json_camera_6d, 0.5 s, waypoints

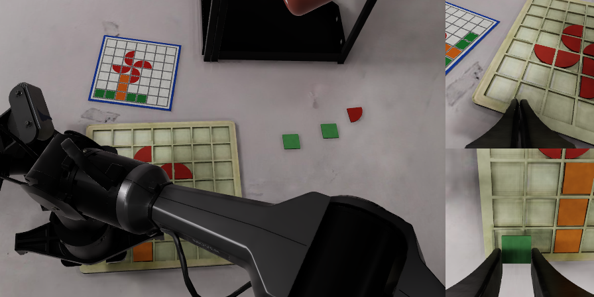R -153 130 670, -5 44 90, 99 -8 9, 24. L -197 5 751, 70 -1 71, 40 83 -39, 0. Camera 702, 10 -45 -89
{"right": {"position": [-0.153, 0.130, 0.670], "rotation": [-0.116, -0.893, 0.436, 0.992, -0.083, 0.094], "gripper": 0.024}, "left": {"position": [-0.197, 0.005, 0.751], "rotation": [0.585, -0.560, -0.587, 0.401, 0.829, -0.391], "gripper": 0.000}}

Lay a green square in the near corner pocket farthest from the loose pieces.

{"right": {"position": [-0.159, 0.141, 0.680], "rotation": [-0.092, -0.890, 0.446, 0.996, -0.082, 0.043], "gripper": 0.013}, "left": {"position": [-0.209, 0.027, 0.766], "rotation": [0.636, -0.580, -0.509, 0.410, 0.813, -0.414], "gripper": 0.000}}
